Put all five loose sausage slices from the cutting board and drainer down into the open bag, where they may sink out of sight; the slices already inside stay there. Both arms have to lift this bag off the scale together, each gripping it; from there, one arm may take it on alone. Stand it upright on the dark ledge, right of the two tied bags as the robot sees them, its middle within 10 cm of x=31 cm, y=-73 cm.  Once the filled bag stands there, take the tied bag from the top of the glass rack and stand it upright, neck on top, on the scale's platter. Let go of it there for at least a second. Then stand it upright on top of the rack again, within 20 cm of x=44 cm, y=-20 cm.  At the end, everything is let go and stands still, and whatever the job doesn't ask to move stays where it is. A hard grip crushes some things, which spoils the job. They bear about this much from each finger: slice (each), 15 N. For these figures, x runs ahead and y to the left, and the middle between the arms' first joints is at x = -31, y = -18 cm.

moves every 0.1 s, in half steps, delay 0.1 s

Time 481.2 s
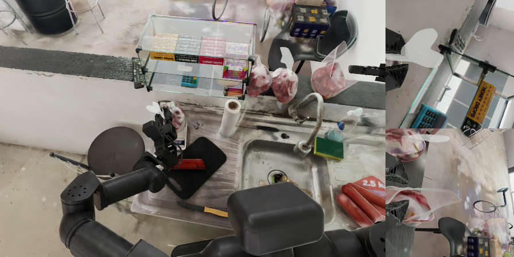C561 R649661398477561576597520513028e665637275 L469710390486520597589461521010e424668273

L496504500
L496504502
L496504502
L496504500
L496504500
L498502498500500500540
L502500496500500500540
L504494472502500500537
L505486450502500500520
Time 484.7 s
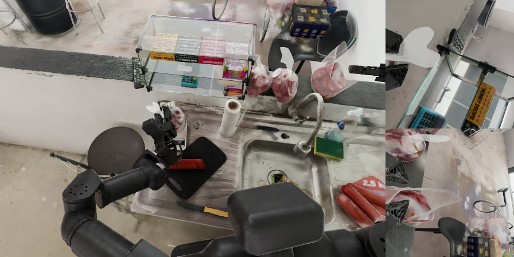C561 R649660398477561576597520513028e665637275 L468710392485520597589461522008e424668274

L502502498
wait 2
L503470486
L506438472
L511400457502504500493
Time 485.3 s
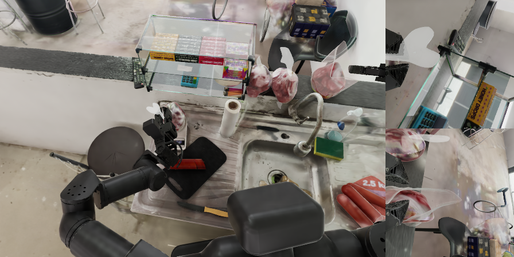C561 R649660398477561576597520513028e665637275 L468709390484522596589462523008e423666273

L517376447506506500493
L520366441506504498493
L522366436506504498493e466466448
L527358448508506497493e475468454
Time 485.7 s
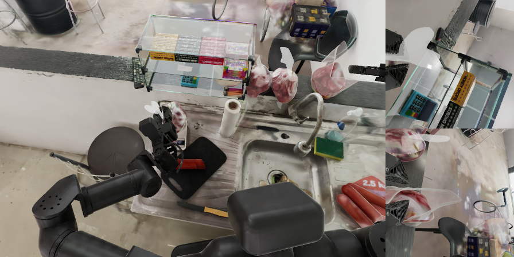C561 R649660398477561576597520513028e665637275 L471689378487523596590462522008e416657265

L523358456506504498493
L526350474506504500493
L527340490510504499493
L526336502510502499493
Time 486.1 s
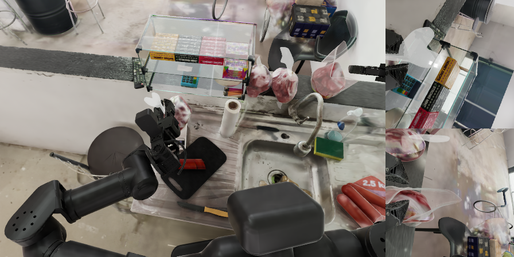C561 R649660398477561576597520513028e665637275 L476666370489525596590462520008e413649260

L526338506510502499493
L527336510510504499493e514460531
L523338513508502499493e520460535
L526344528510500497493
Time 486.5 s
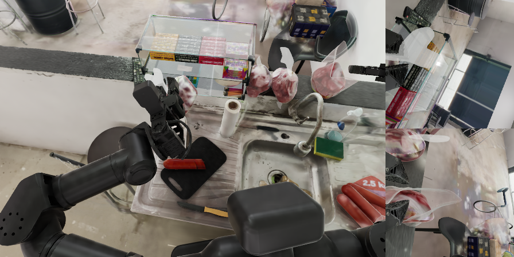C561 R649660398477561576597520513028e665637275 L482639371491524597591462518009e415640265

L529350540510500499493
L528372566506498500493
L528388588506498498493
L527424608506496498493
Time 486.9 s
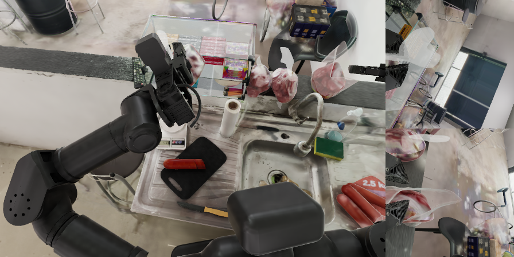C561 R649660398477561576597520513028e665637275 L488615382491522597591462517009e424630277

L524450619504494500493
L524474625502494500493
L522476627502494498493
L518488621502494498493
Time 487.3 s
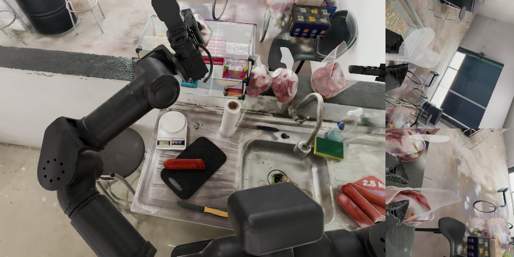C561 R649660398477561576597520513028e665637275 L494608406489521597590462519009e440624291

L514494615502494500493e598502554
L505526580e561524538
L499558546
L493556522
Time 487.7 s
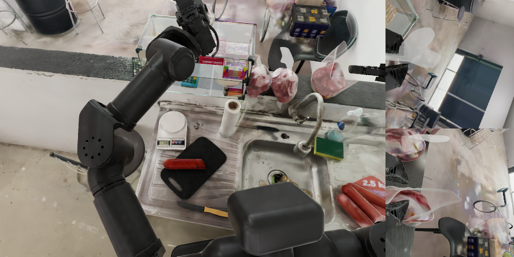C561 R649660398477561576597520513028e665637275 L497612426486521597590462521009e454625300

L495540510
L498512502
L498508500
L498508500
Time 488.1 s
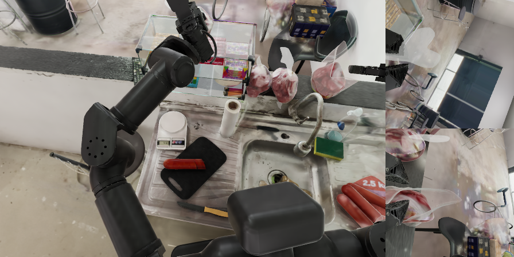C561 R649660398477561576597520513028e665637275 L496617428486520597590461521008e454629300

L498508500
L498506500
L498506500
L500506500
L500506500
L500502498500498500540
L502498496500500500540
L508490473502502500538
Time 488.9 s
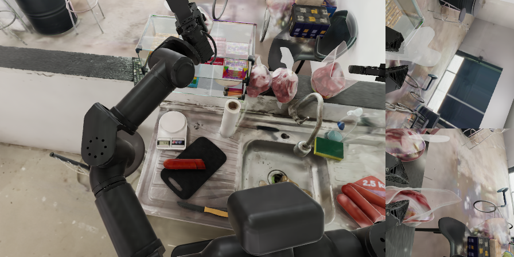C561 R649660398477561576597520513028e665637275 L496619428485521597590462522023e453630300

L507482449504500498521
L512480435504500498509
L515482429
L515480427
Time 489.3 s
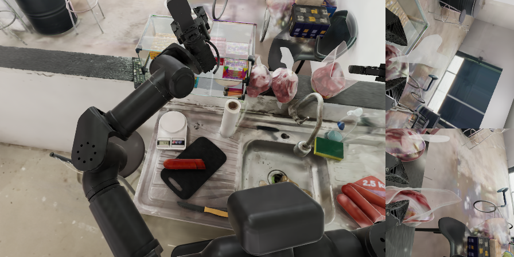C561 R649660398477561576597520513028e665637275 L498618417485521597590462522052e448631298

L513480427
L510482445
L509484461e487506493
L503488482
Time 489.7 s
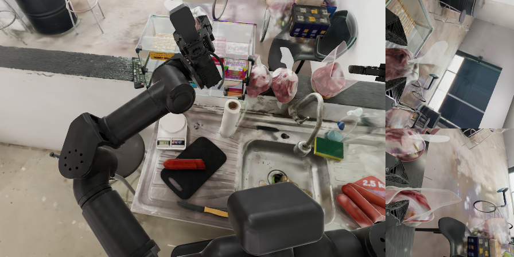C561 R649660398477561576597520513028e665637275 L500617405485521597590462522052e443631295

L502490494
L500490498
L500488498
L500488498
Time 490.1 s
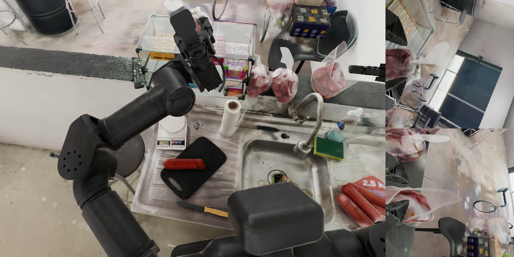C561 R649660398477561576597520513028e665637275 L500617403485521597590462522052e442632295

L500488498
L500490500
L500492500
L500494500
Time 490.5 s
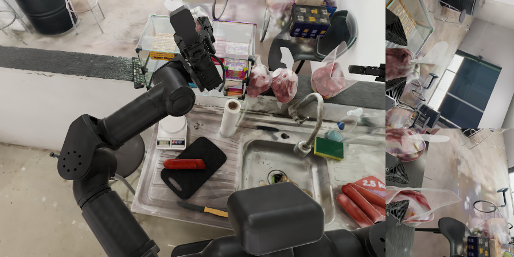C561 R649660398477561576597520513028e665637275 L500616403485520597590461521052e442632295

hold
hold
hold
hold
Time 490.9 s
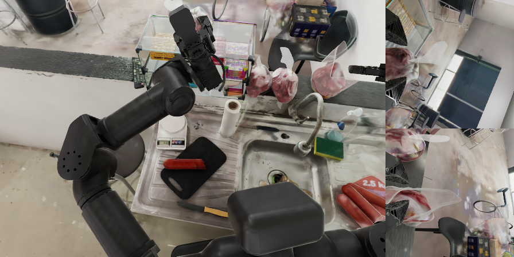C561 R649660398477561576597520513028e665637275 L500616403485520597589461521052e442632295

hold
hold
hold
hold
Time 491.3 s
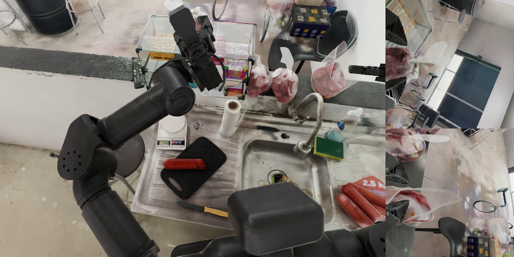C561 R649660398477561576597520513028e665637275 L500616403485520597589461521052e442632295

hold
hold
hold
hold
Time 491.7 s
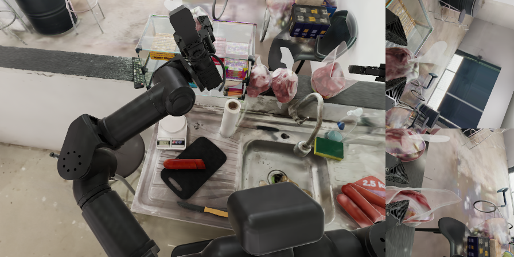C561 R649660398477561576597520513028e665637275 L500616403485520597589461521052e442632295

done
